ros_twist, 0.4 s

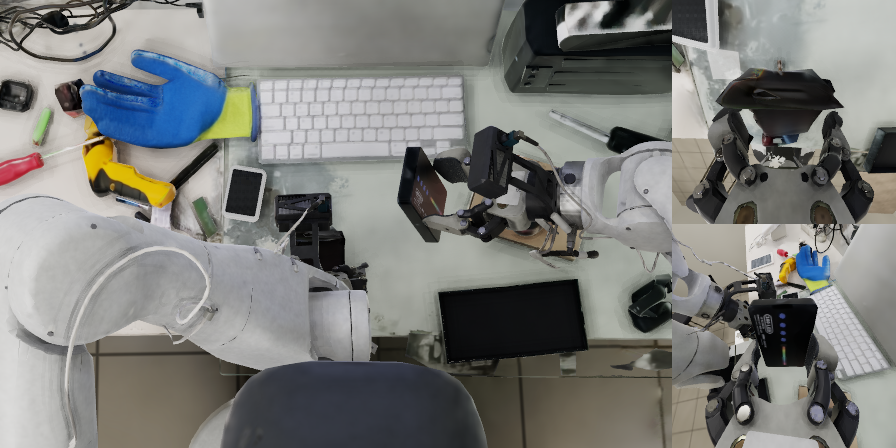R 391 -120 168, 10 91 -40, 96 -20 -21, 65. L 315 16 23, 35 2 -94, 6 -100 0, 101. Camera 179 -5 1166, 17 0 -98, 0 -100 0

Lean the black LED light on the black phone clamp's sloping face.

right_twist: {linear: {x: 0.000, y: 0.000, z: 0.000}, angular: {x: 0.00, y: 0.00, z: 0.00}}
right_gripper: {position: 0.025}
left_twist: {linear: {x: 0.002, y: 0.001, z: 0.125}, angular: {x: 0.01, y: 0.00, z: 0.00}}
left_gripper: {position: 0.101}
